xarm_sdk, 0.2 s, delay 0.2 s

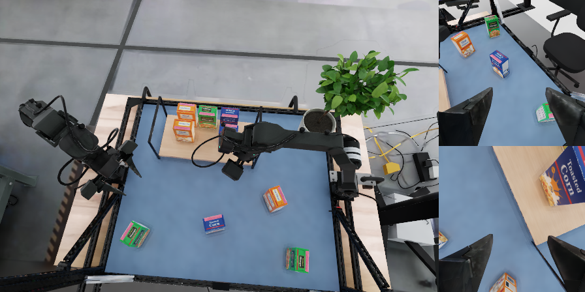R 48 -30 182, 13 21 -97, 89 -46 2, 61. L -108 282 321, -40 -68 -61, -86 51 -1, 60. Camera -269 26 1016, 39 2 -92, 7 -100 2
right.set_servo_cartesian([48.4, -29.6, 182.4, 178.8, -14.5, 62.7])
right.set_gripper_position(645)
left.set_servo_cartesian([-108.0, 281.8, 321.2, -179.2, -52.3, -121.3])
left.set_gripper_position(638)

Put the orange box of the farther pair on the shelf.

right.set_servo_cartesian([-1.3, -72.3, 160.5, 171.3, -16.0, 51.3])
right.set_gripper_position(653)
left.set_servo_cartesian([-108.0, 281.8, 321.2, -179.3, -52.2, -121.3])
left.set_gripper_position(646)
